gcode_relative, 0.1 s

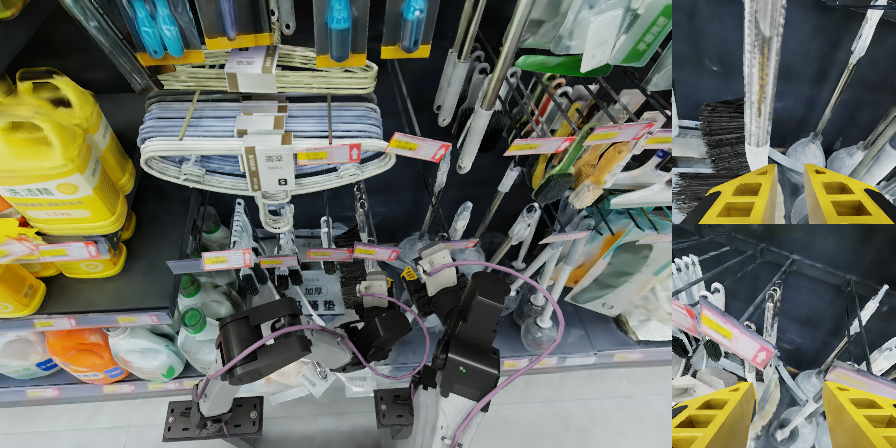R 192 -212 585, 91 21 -36, 31 -92 24, 43. L 259 -156 397, 97 -19 -18, -14 -96 24, 16. Camera -161 -26 1245, 57 -3 -82, -6 -100 0

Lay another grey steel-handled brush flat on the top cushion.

T1 G91 G1 X0.0 Y0.0 Z0.0 A0.0 B0.0 C0.0 S43.6
T2 G91 G1 X3.7 Y2.7 Z-2.7 A1.7 B-1.3 C2.9 S35.4
